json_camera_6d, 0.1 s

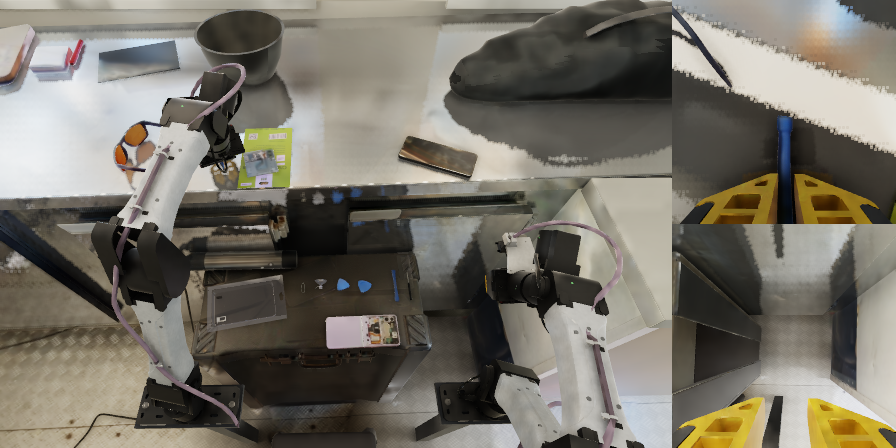R 350 123 797, -3 7 100, 100 -4 4, 21. L -266 -159 843, -26 3 97, 90 -35 25, 7. Camera 859, 1 -56 -83
{"right": {"position": [0.350, 0.123, 0.797], "rotation": [-0.041, -0.997, 0.067, 0.999, -0.039, 0.036], "gripper": 0.021}, "left": {"position": [-0.266, -0.159, 0.843], "rotation": [-0.342, -0.938, -0.058, 0.904, -0.345, 0.254], "gripper": 0.007}}

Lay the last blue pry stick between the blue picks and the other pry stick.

{"right": {"position": [0.350, 0.123, 0.797], "rotation": [-0.041, -0.997, 0.066, 0.999, -0.039, 0.037], "gripper": 0.020}, "left": {"position": [-0.268, -0.163, 0.802], "rotation": [-0.342, -0.935, -0.097, 0.904, -0.355, 0.236], "gripper": 0.000}}
